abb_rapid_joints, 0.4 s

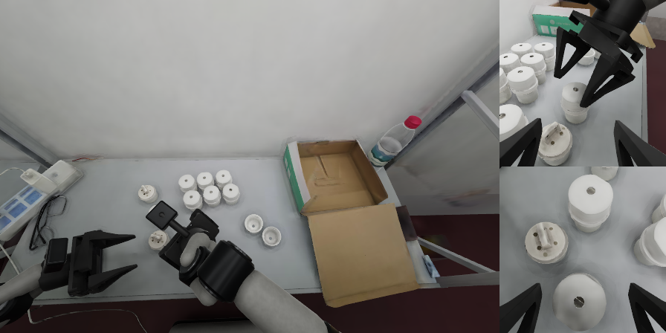R joints -15 28 -44 -120 23 60 -5, 426 49 73, 37 52 -77, 82 -58 0, 73. L joints -1 76 -31 -113 42 -24 -42, 382 143 113, 30 -92 -25, -95 -31 0, 60. Camera 299 -96 579, 53 -5 -84, -4 -100 3
T_ROB_R: MoveAbsJ [-15.0,28.0,-44.3,-119.7,22.7,60.4,-5.0], vmax, fine, tool0;
T_ROB_R: g_MoveTo 73.4;
T_ROB_L: MoveAbsJ [-1.4,76.4,-31.4,-113.0,41.8,-24.0,-42.0], vmax, fine, tool0;
T_ROB_L: g_MoveTo 59.9;

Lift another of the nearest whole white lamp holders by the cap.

T_ROB_R: MoveAbsJ [-14.3,28.0,-44.8,-118.5,22.1,59.0,-5.5], vmax, fine, tool0;
T_ROB_R: g_MoveTo 73.8;
T_ROB_L: g_MoveTo 61.0;
